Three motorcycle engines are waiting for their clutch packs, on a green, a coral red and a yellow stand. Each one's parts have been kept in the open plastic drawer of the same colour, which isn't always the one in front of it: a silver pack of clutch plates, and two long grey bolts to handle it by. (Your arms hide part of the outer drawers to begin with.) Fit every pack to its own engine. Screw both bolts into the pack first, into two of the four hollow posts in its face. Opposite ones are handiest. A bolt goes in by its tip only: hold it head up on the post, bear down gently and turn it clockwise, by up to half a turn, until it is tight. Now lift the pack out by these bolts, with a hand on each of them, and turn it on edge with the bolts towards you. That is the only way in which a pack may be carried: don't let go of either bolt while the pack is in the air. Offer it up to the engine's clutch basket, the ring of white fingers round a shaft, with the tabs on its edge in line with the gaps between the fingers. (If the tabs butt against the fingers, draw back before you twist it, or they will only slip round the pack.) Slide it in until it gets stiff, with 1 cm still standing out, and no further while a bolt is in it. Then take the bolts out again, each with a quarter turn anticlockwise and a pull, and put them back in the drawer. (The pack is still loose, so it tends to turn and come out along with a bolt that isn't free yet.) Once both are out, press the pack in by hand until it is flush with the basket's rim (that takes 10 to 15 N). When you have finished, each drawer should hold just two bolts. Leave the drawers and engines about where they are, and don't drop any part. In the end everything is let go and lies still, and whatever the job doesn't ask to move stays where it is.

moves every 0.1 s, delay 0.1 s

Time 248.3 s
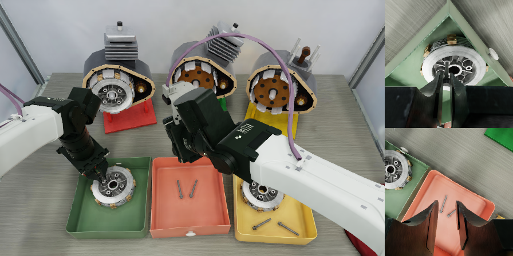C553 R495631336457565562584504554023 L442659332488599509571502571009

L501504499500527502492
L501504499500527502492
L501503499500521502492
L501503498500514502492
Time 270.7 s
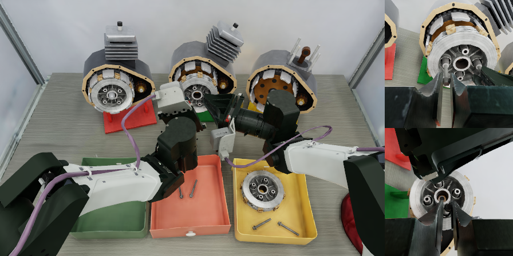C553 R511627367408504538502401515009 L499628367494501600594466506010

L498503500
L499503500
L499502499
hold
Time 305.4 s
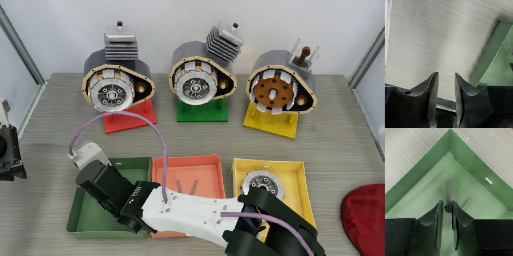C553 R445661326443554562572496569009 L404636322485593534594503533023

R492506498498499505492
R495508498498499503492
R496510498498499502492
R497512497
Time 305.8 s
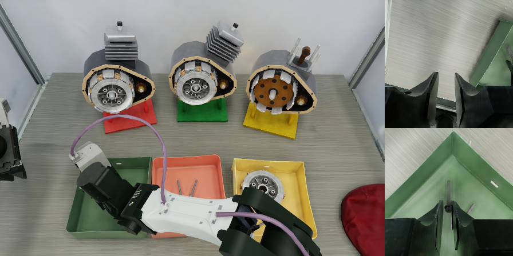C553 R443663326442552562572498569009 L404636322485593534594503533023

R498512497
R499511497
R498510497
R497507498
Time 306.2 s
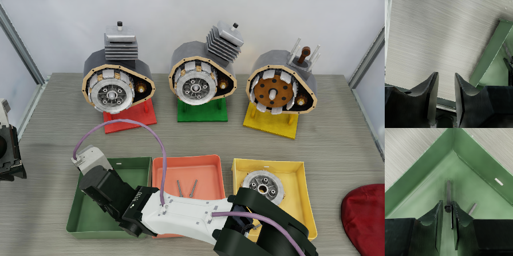C553 R444667326442553562572497569009 L404636322485593534594503533023

R497504498
R497502498
R498500497
R498500497
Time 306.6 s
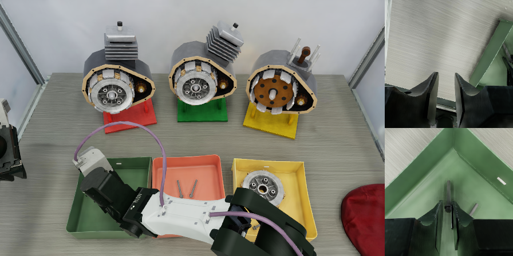C553 R443668326442553562572498569009 L404636322485593534594503533023

R498500497
R498500498
R499500498
hold
hold
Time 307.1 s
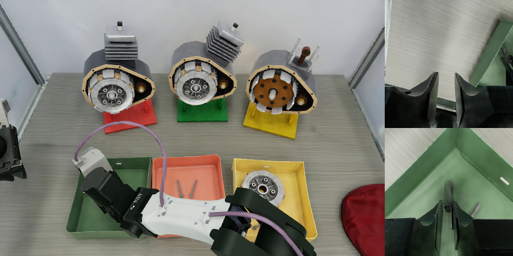C553 R443668325441553561572499570009 L404636322485593534594503533023

hold
hold
R501500501500501500515
R500500501500500500515
R500500501500500500513
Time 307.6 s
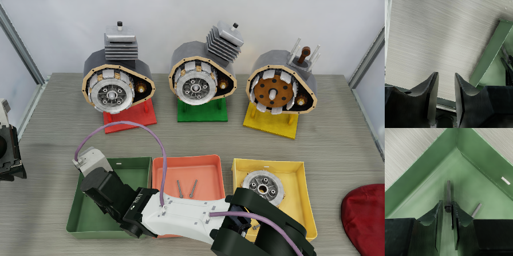C553 R443668325441553561572500570022 L404636322485593534594503533023

hold
hold
hold
hold
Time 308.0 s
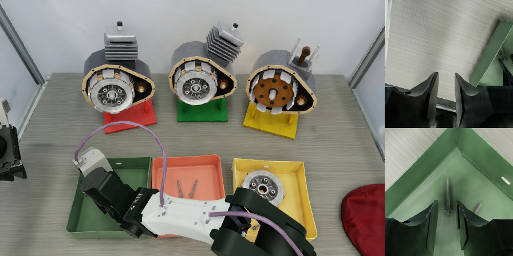C553 R443668325441553561572500570023 L404636322485593534594503533023

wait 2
R503489498
R505480496
R508470493
R510460491
R520450492
R528444495501501502500
R525454496
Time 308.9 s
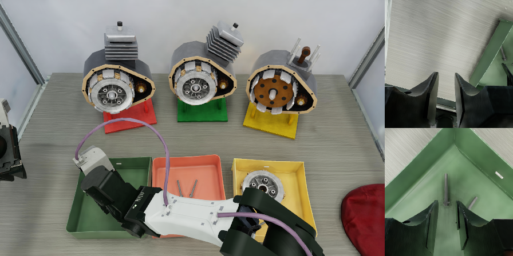C553 R446663323442555560571499570023 L404636322485593534594503533023

R530463500500501501500 L513499507503501501500
R535473501499501500500 L526498514507502501500
R546480501497501498500 L538497521510503502500
R538477504 L532494518510502502500
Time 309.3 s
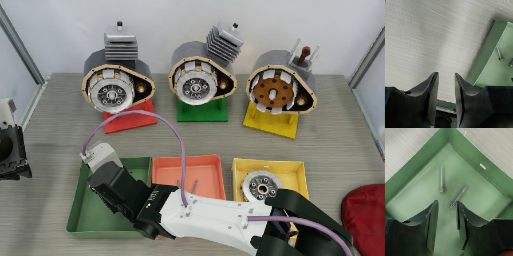C553 R454656321441555560571500570023 L409637324486592536595502530023

R536471505499502500500 L528490520512500503500
R537471503498502500500 L527490522513498503500
R546475501497502498500 L533491524514499504500
R538480502498502498500 L526492520511499503500
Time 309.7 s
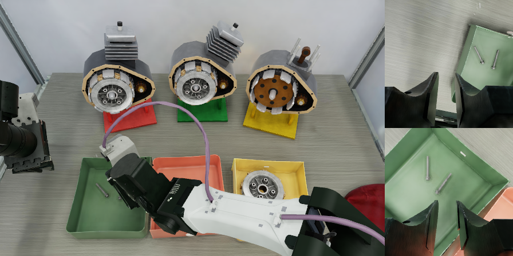C553 R466651321443557559573502568023 L422636329488588546597500525023

R539480503497503498500 L524492521512498503540
R540482502497503497500 L524491523513497503540
R549485501495503496500 L532491526515498504540
R541486502496503497500 L527492521512499503524
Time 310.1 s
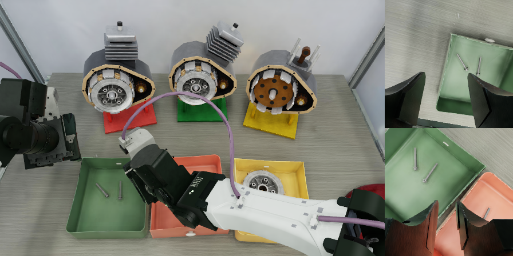C553 R474648322446559559575503566023 L430635333488584553597499523063

R541484502496503497500 L525492522513498503520
R541486500496503497500 L524493524513497503509
R550490499494504495500 L531494527514498504500
R541490499495503496500 L527496522511499503500
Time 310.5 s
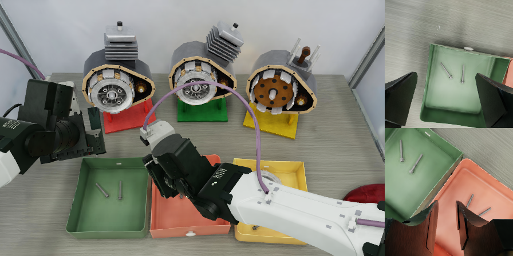C553 R485645324449563559578504563023 L440633337489577562598498520085

R542489500495504496500 L525495524511498503500
R543491498494504495500 L525493525512497503500
R551493497493505494500 L533492528514498503500
R542493497495504495500 L528492524512499502500
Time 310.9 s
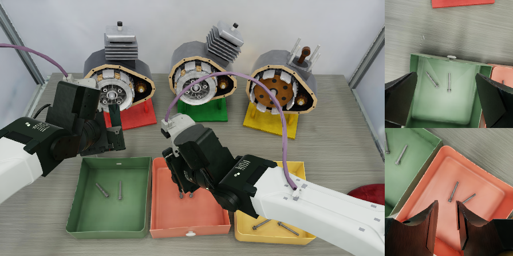C553 R498643325455567558582505558023 L452635342489572569599499517085

R543493497495504495500 L527487526514498502500
R544494495494504494500 L528483529516498502500
R551495495492505493500 L537482532518499502500
R543495495493504494500 L531482528515499501500
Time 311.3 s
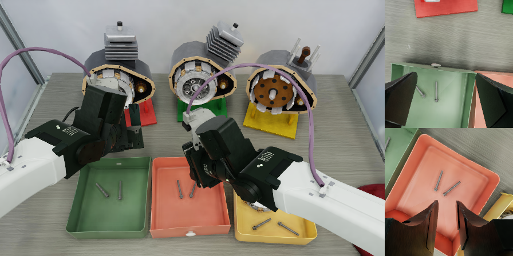C553 R507641326459571558585506553023 L460635346490567574599499514085

R543495493493504494500 L529480529516498501500
R544495491492504494500 L530477531517497501500
R550494491491506493500 L538476533519499501500
R541493493494505494500 L531480527515499501500
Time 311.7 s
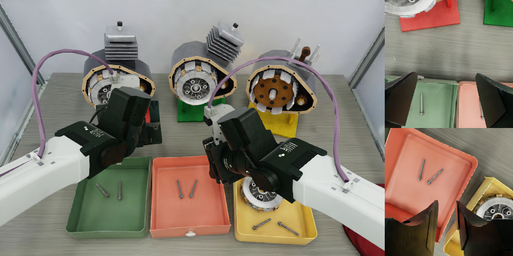C553 R520640326467577555589506546023 L472635352491558581599499511085

R542492492493505494500 L530480526515499501500
R542492491493505494500 L530478528516499501500
R549490492492506494500 L539476531518500502500
R540487494495505496500 L532480524515500501500
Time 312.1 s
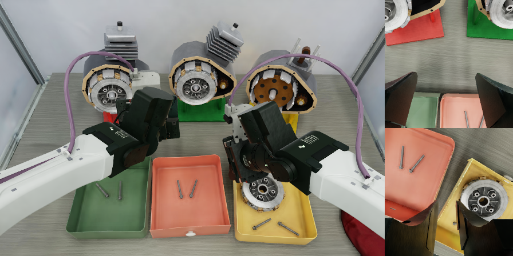C553 R532641325475582551592504538023 L481634358493549587600499509085

R539485492494505496500 L532480524515500502500
R539486490493505495500 L531477526516499501500
R546486489491507494500 L539475530518500502500
R538488490493505495500 L531479523515500501500
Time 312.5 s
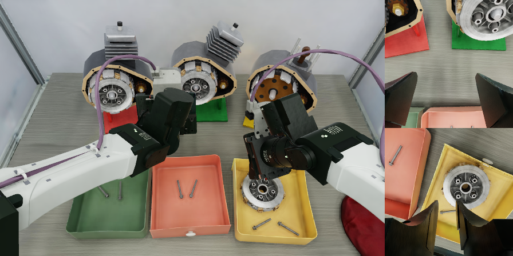C553 R542640325481586548595504531023 L490633362494542591600499506085

R538489488493505495500 L529481521514500501500
R535490486493505495500 L524480521514499501500
R537488486493506495500 L526478524514499500500
R536487488493506495500 L526481520512499501500
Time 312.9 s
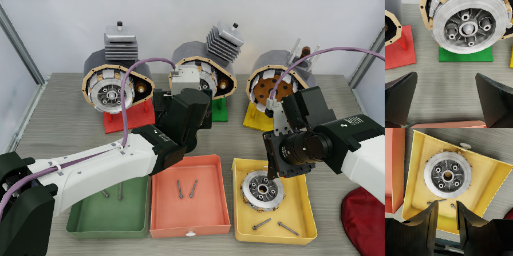C553 R554640324489590542598501522023 L500632368497532595600500504085

R527488488495504496500 L520483515510499501500
R517490489496501497500 L513483515509498500500
R510492490497499498500 L507484516507498500500
R507492491 L504486517506497499500
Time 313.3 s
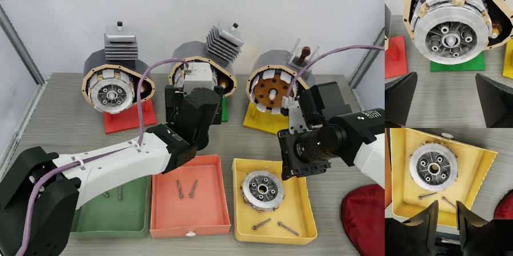C553 R559639322492592539598500518023 L505631372497527596600501502085

R506491493 L502488516505498500500
R506491494 L501490516505498500500
R506491494 L501491515504498500500
R505491495 L500491517504498499500
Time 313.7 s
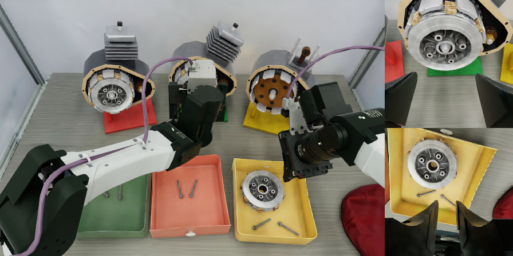C553 R560638322493592538598500519023 L506631374498525597600501502085

R503493496 L498490516504498499500
R501496498 L497491513504498499500
L499490510504498499500
L500490508504499499500
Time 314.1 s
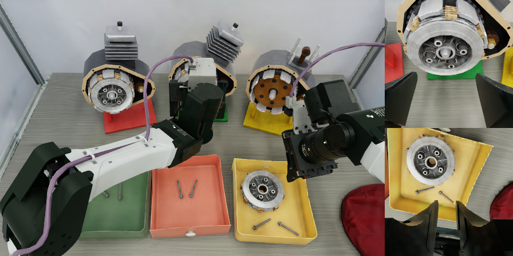C553 R561636321493592538598499519023 L506631376497525597600501503085

L500490508503499499500
L500490507503499499500
L500492507503499499500
L499495505
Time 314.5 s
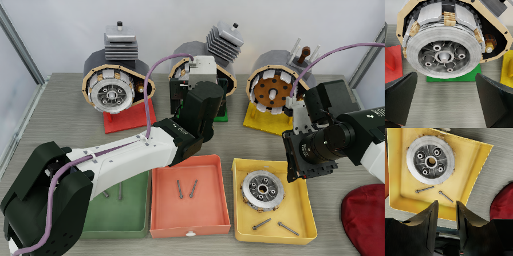C553 R561636320493592538598499519023 L507629377497522597600500503085

L498499503
hold
hold
hold
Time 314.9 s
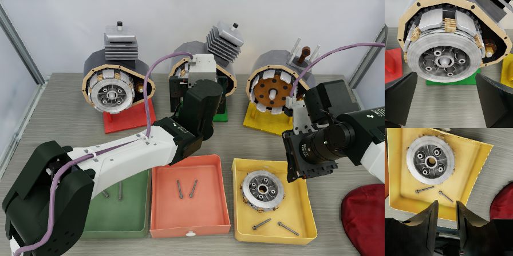C553 R561636320493592538598499519023 L506629378497521598600500503085

hold
L499501501
L498501504
L498503506
L497504508
L498504507
L500503506
L502501506
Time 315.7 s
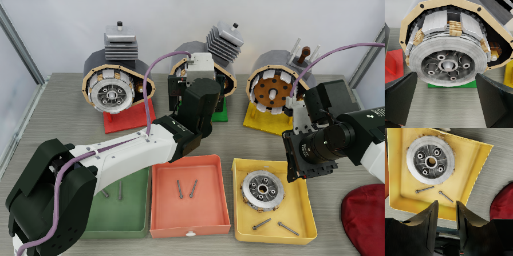C553 R561636321493592538598499519023 L505630381495521598600500505085

L502501506
L502502506
L502503505
L501504507
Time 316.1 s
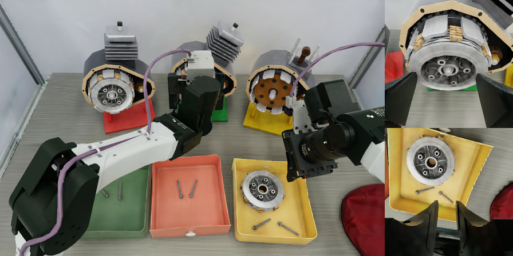C553 R561636321493592538598499519023 L505630382495521598600501505085

L499505509
L497506511
L495507513
L494507514
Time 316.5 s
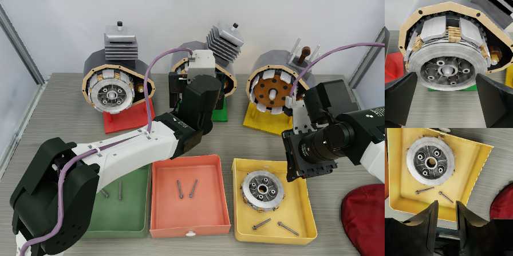C553 R561637321493592538598499519023 L505629382495521598600502505084

L492508516
L491508519
L491509521
L491509520
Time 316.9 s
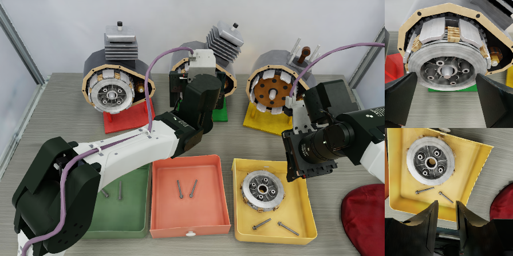C553 R561637321493592538598499519023 L506630383495521598600502505084

L491508517
L491508515
L491508515
L491508515
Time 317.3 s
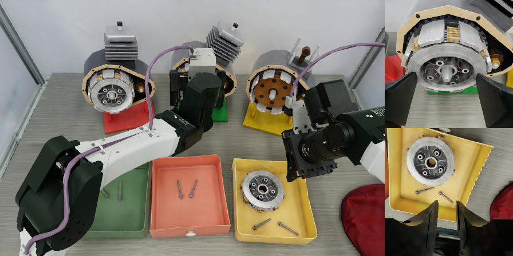C553 R561637321493592538598499519023 L506630384495521598600502505084

L491508515
L491508515
L491508515
L491508515
L491508515
L491508515
L491508515
L491508515
L491508515
R501507493497494498495 L493505500
R502513487494487497495 L495503486
R503520481491481496500 L495502477499503498500
R502523477488476496500 L496501468498507498500
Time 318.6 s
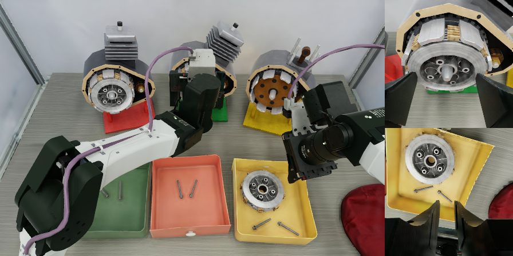C553 R561639319492593535597498525018 L504634383495523597600504504084

R502524475487474495500 L499490471499513497500
R502524473486473495500 L500480477500519494500
R503524471486473495500 L504480482500524493500
R503523471486473495500 L505488483498527495500
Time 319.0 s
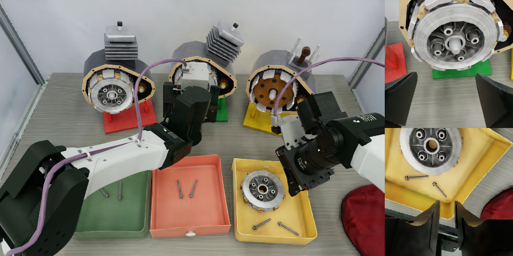C553 R562646314490597523589498545018 L502634376506526596600503493084

R503523470486472496500 L505496483497528497460
R502523470486472496500 L508499481496530498460
R501523469485472496500 L511499478496531498460
R501522469485472496500 L511496477497532497484
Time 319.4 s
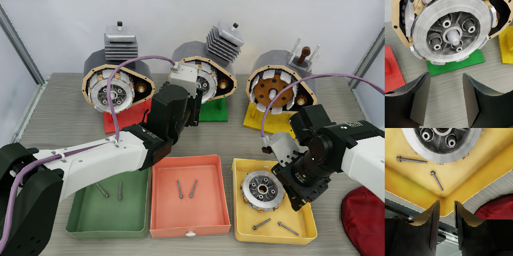C553 R563652309491599512578500562018 L500636374525530592597501474044

R501523471486474496500 L510495476497532497488
R502522473487477497500 L510496476497530497500
R501518478490482498500 L510495478498525498500
R501515484492487499500 L511495479498519498500
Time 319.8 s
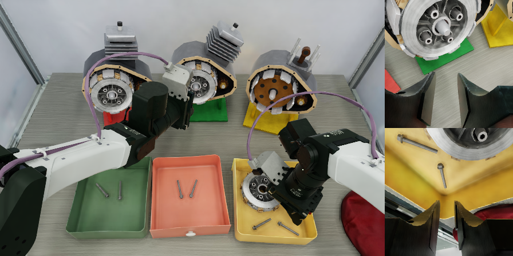C553 R564659303493600498562505578018 L500637371548533582587498450031

R499514488495491499500 L510496481499513499500
R498513491496493500500 L507496483499509499500
R498513492497495500500 L503496485499506499500
R498511493497496500500 L502495486499505499500
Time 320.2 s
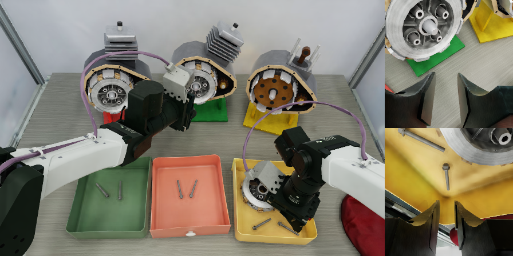C553 R564663301494600496559507581018 L502637369554533578583497444031

R498511494498496500500 L502494489499504499500
R498511493497496500500 L502495494
R498509493497496500500 L501500497
R498506493497496500500 L500505498
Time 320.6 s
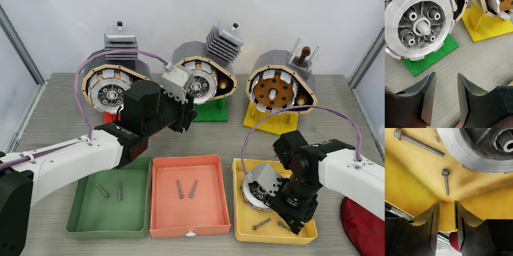C553 R564666301494600495558507581018 L502634367558531575580496440031

R498503493498496500500 L499506499
R498502492497497500500 L499504500
R499501492497497500500 L499503501
R499501492497497500500
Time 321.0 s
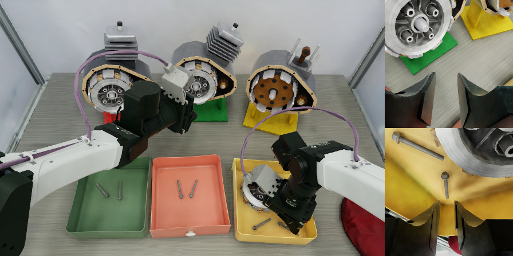C553 R564667301494600496558507581018 L502635366558533575580496440031

R499501492497497500500
R499501493498498500500
R500500496
R500499497
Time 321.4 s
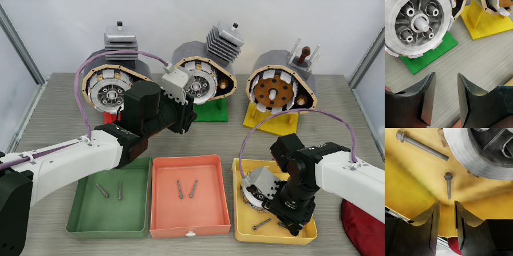C553 R563667300494600494556508583018 L502635366558533575580496440031

R500498498
R500498498
R500498498
R500499499
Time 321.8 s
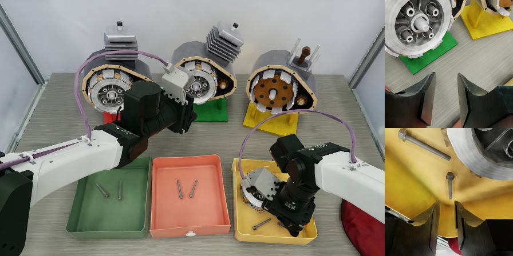C553 R563667300494600494555509583018 L502635366558533575580496440031

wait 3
R500504501
R501509500
R501513500
R500515502501499500500
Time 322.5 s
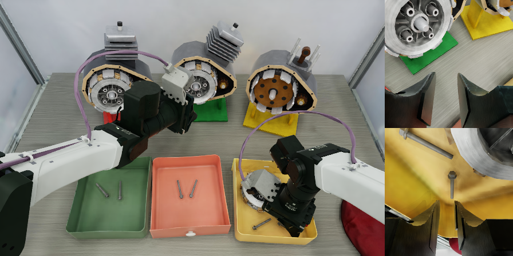C553 R564668299495600492555509583018 L502635366558533575580496440031

R499514505
R499515507
R499515506
R499515506
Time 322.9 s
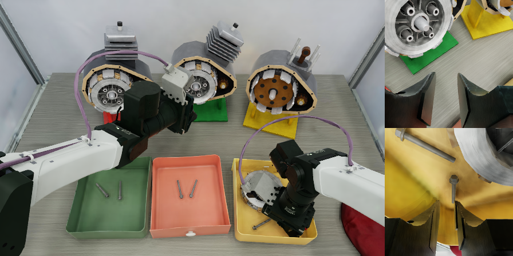C553 R564671298495600492555509583018 L502635366557533575580496440031

R499513506
R499511505
R499508505
R499507504
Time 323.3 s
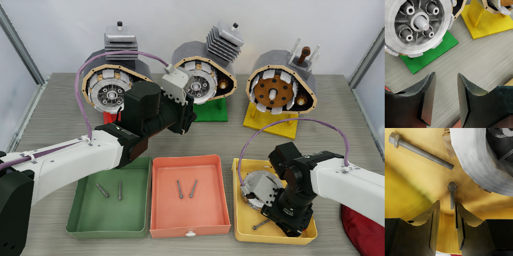C553 R564673298494600493555509583018 L502636366557533575580496440031

R500506503
R500506503
R500506503
R500506503
R500506503
R500506503
R500506503
R500506503
R500506503
R500506503
R500506503500499500482
R500506503500499500482
R499505501499499501490
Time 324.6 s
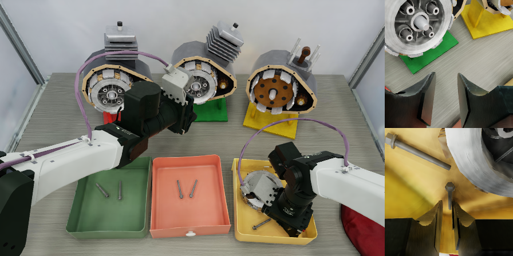C553 R564673299495600494555508583007 L502636366557533575580496440031

R498505499
R498505499
R498505499
R498505499
R498505499
R498505499
R498505499
R498505499
R498505499
R498505499
R498505499
R498505499
R498505499
R498505499
R498505499
R498505499
R499499500 L507501489500507499500
R501493501499501501497 L513502478500514498500
R501486502 L519504467499521497500
R501480504 L521506458499526497500
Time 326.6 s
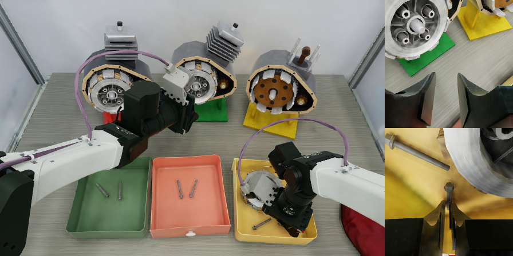C553 R564673299495600494554508584004 L504635365561532572577495437031

R501472504 L523505453499529497500
R502467505 L525498450500530496500
R503464504 L525494450501530495500
R504461504 L525494449501530495500
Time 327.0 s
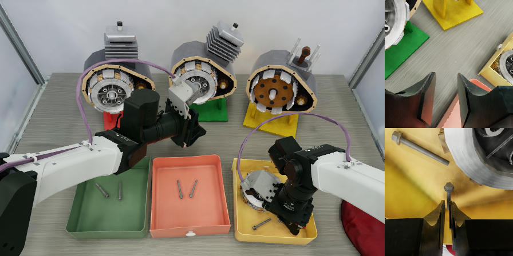C553 R564668301495600493554509584004 L509639354579532553558489419031

R505459503 L523496448501530495500
R505459502 L523498447500531495500
R500462504501499504497 L524500445500532495500
R495465507501497507497 L525501443499532495500
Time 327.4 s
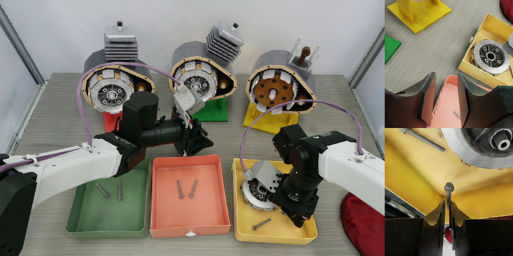C553 R564661303495600493554508584004 L514638346589528535540487409031

R486471512502493513497 L528505447499529496500
R478475516503491518497 L531510452498526497500
R473480519504489521497 L524512465498519499500
R470484521503488523497 L516511476498513500500
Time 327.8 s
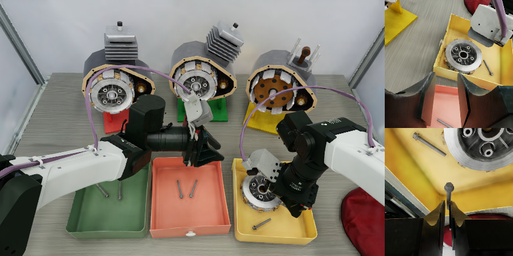C553 R560654307484599496547511588004 L520637335596523514517486402031

R468486522503488524497 L507505484499508500500
R467486524504487524497 L504501488500505500500
R465485525505487525497 L503502489500505500500
R464483527506487526497 L503502489500504500500
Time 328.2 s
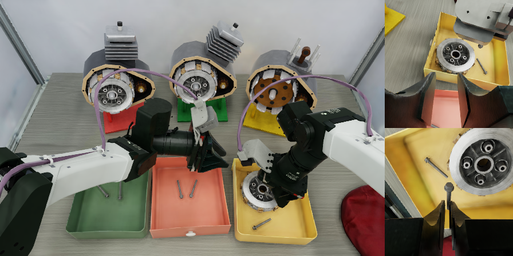C553 R551653313464593493531519593004 L522639333597523508512485402031

R464483529506487526497 L503502490499504501500
R464483529507488527497 L503502491499503501500
R473484522506491521497 L501503494
R475483520506492520497 L499503497
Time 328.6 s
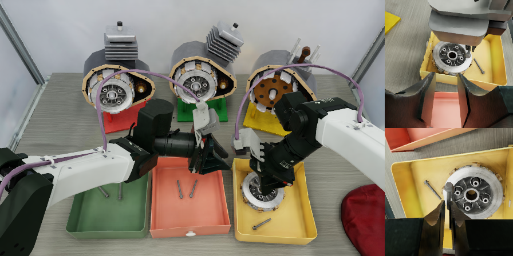C553 R543652319447584491516521597004 L523638331597522505508486401031

R477482519506493518497 L498503498
R477482521505493518497 L498502499
R483485516504495515497 L498501500
R485485514504496513497
